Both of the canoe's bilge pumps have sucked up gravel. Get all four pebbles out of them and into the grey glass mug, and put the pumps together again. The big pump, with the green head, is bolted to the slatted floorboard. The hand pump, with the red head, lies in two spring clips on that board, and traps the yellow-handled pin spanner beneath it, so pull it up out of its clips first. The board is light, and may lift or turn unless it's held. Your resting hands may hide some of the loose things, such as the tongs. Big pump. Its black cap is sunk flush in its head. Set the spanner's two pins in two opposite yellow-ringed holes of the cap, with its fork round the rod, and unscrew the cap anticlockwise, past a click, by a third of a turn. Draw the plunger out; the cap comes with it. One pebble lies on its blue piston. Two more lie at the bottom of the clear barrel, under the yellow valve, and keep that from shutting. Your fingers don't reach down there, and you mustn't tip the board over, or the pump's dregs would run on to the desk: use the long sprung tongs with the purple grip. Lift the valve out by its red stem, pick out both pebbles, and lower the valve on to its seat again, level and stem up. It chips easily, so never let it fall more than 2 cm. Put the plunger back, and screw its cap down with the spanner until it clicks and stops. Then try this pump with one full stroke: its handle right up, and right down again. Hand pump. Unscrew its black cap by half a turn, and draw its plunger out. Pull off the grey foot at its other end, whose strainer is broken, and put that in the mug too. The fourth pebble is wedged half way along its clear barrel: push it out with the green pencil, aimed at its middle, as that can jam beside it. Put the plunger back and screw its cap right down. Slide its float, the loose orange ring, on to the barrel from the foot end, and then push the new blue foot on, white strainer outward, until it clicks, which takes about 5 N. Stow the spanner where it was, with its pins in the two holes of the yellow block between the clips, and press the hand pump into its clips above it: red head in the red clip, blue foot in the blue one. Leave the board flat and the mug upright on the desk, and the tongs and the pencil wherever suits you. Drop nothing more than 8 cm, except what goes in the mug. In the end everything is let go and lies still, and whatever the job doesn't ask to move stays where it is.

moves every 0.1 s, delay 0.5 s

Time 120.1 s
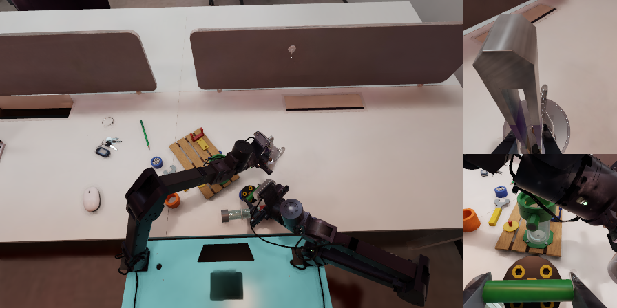C561 R512706326434535566571502570066 L532712370571544555562499421018

R499496501 L499502499
R499496501 L499503500499499501496
R499496501 L499502500500499501489
R499496501 L499501500500499501493
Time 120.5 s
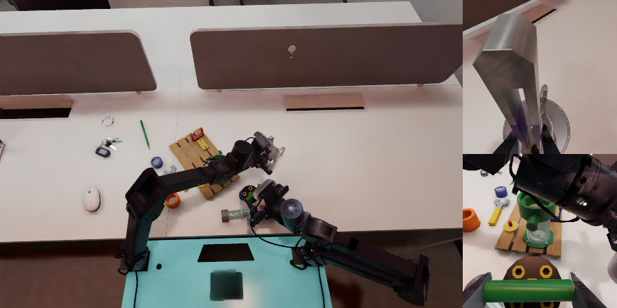C561 R512706326434535566571502570066 L532712370571544556562499421017

R500496501 L499502500
R500496501 L499502500
R499496501 L499502500
R499497501 L499502500
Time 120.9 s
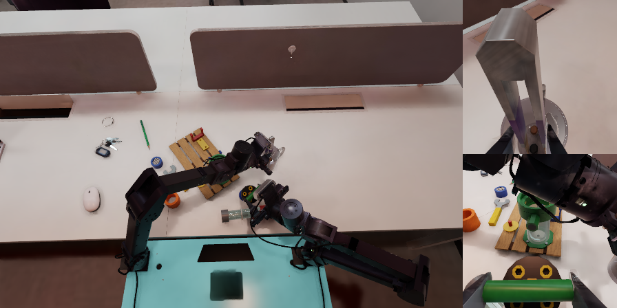C561 R512706326434535566571502570066 L532712370571544555561499421023

R500496502
R500496502 L499486500
R500496501 L499470500
R499496501 L499457500
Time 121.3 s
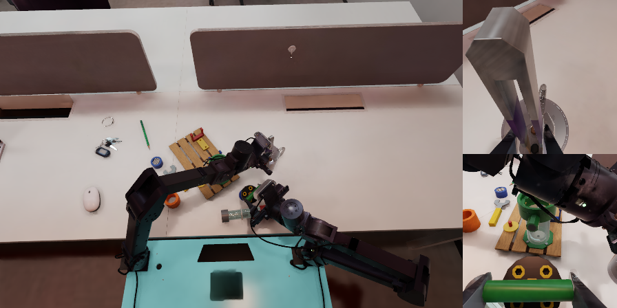C561 R512706326434535566571502570066 L532712370571544555561499421020

R499496501 L499451499
R499496501 L498455499
R499496501 L498458498
R500496501 L498457498
R500496502 L498455498
R500496502 L498472499
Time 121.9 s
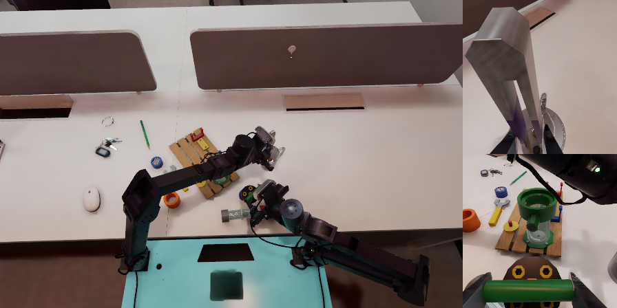C561 R512706326434535566571502570066 L532703370570545555562500421020

R499496501 L498488499
R499496501 L498499499
R500496501 L499497500
R500496501 L500496500
